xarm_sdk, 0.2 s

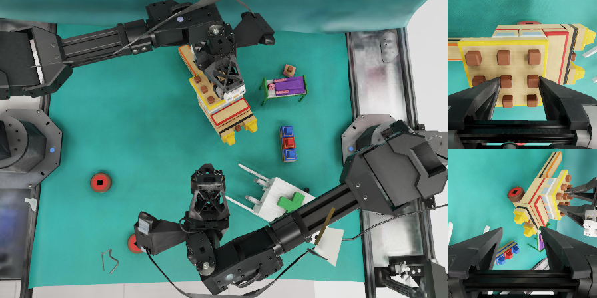R -96 -7 222, 72 6 -70, 70 -1 72, 48. L 124 -32 161, -17 -9 -98, -84 -50 20, 45. Camera -145 -12 826, 18 -5 -98, 0 -100 5
right.set_servo_cartesian([-95.7, -7.5, 221.8, 134.2, -2.9, 92.0])
right.set_gripper_position(625)
left.set_servo_cartesian([123.5, -32.4, 161.5, 168.6, 0.5, -59.4])
left.set_gripper_position(589)

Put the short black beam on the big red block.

right.set_servo_cartesian([-95.7, -7.5, 221.7, 134.1, -2.8, 92.0])
right.set_gripper_position(620)
left.set_servo_cartesian([120.9, -34.0, 159.1, 168.4, -0.1, -60.3])
left.set_gripper_position(0)
